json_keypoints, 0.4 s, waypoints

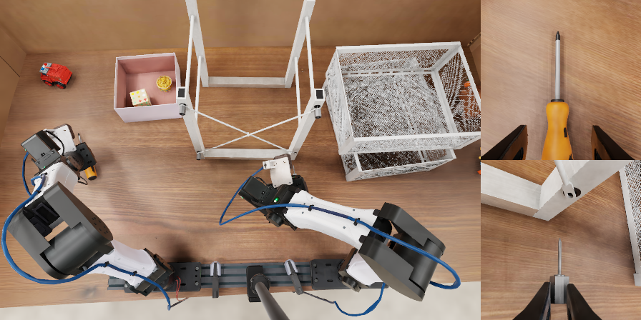R 252 -113 66, 62 -39 -68, 2 -86 50, 13. L 342 507 55, 53 24 -81, 42 -91 0, 44. Camera 19 47 893, 33 -1 -94, -2 -100 0
{"right": {"points": [177.6, -66.7, 148.0, 252.0, -98.8, 58.0, 252.5, -127.0, 74.4]}, "left": {"points": [278.4, 478.0, 152.5, 355.8, 477.9, 55.4, 329.2, 535.9, 55.1]}}

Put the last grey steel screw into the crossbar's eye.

{"right": {"points": [193.6, -64.4, 153.8, 271.9, -104.7, 71.7, 271.4, -121.8, 82.0]}, "left": {"points": [278.3, 477.8, 152.4, 355.9, 477.4, 55.3, 328.9, 536.1, 55.0]}}
